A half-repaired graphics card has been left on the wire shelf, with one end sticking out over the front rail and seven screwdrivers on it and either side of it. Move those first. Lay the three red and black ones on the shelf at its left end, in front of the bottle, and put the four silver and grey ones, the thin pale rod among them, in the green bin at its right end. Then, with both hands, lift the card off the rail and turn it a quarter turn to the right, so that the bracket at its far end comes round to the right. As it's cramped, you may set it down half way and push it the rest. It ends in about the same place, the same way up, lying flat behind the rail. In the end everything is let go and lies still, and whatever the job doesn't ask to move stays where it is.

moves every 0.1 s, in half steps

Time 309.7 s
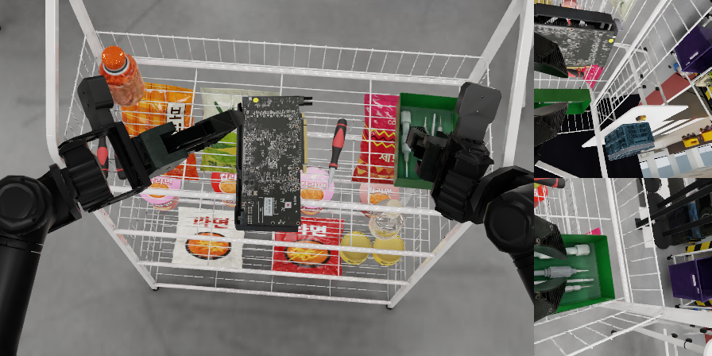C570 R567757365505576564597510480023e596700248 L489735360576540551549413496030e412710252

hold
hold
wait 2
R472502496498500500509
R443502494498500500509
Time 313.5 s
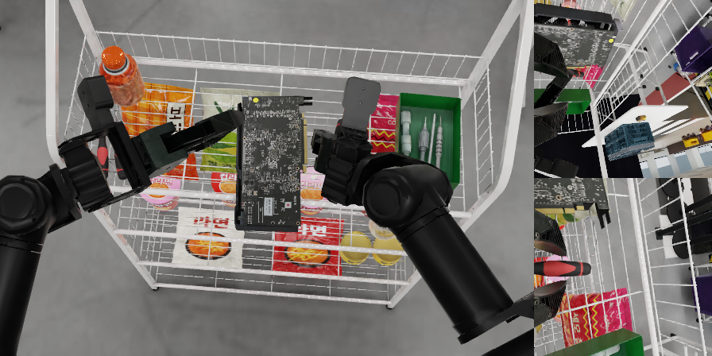C570 R531771369506582557597507479031e569700263 L489735360576540551549413496030e412710252

R503516514
R501510510e501486512
R500506506e507488510
R502500506502500498469
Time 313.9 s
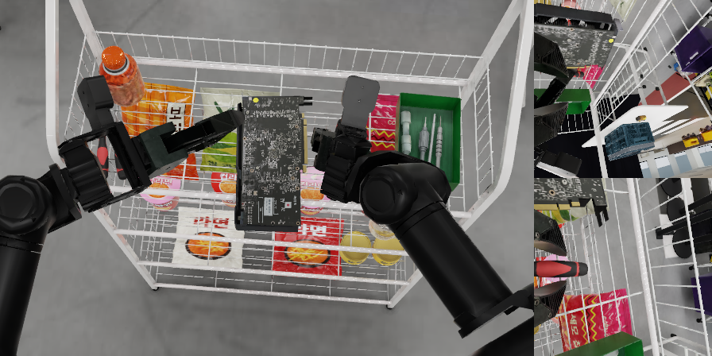C570 R531773371506582557597507479027e569699264 L489735360576540551549413496030e412710252

R500500502502500500469
R500498502500500500477
R500500500500500500483
R500500500500500500483
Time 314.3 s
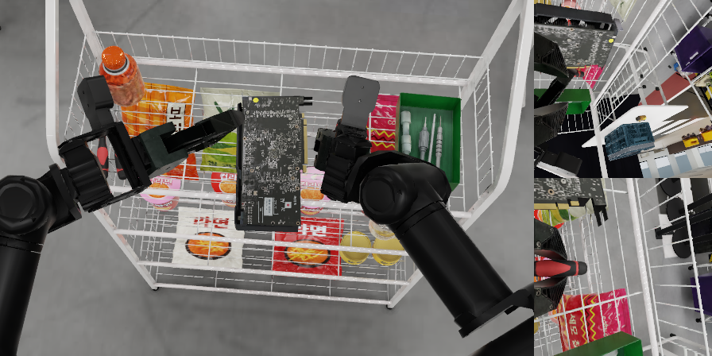C570 R531773371506582557597507479017e569698265 L489735360576540551549413496030e412710252

R500500500500500500483
R500472500
R500446500
R498416506
R496404506
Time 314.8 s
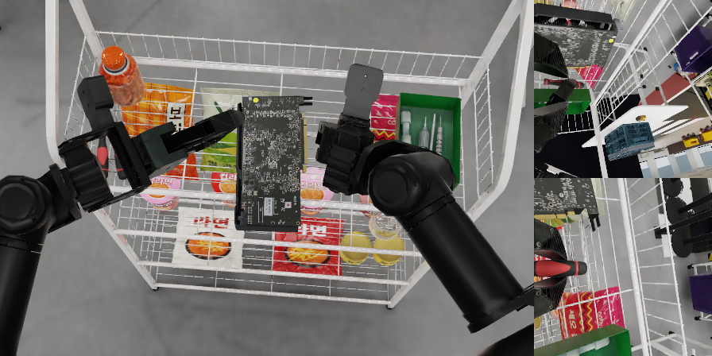C570 R531762370507583556597506479017e572697265 L489735360576540551549413496030e412710252

R497436508
R496476506
hold
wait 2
R486480495503498514490
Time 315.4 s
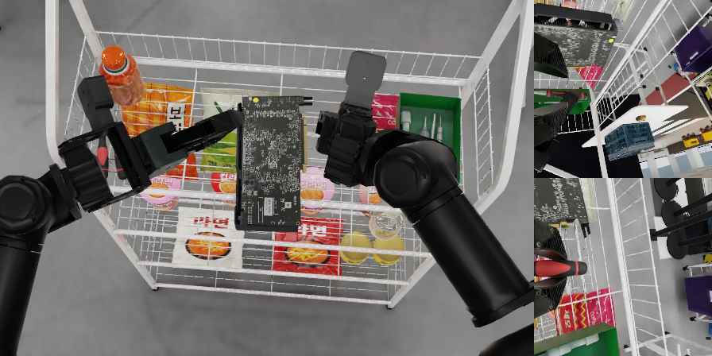C570 R530756370505582557597509479017e573696265 L489735360576540551549413496030e412710252

R471460492504496528490
R467456492506496532490
R463460493506496532490
R461476489504496534490 L515508479500498500500
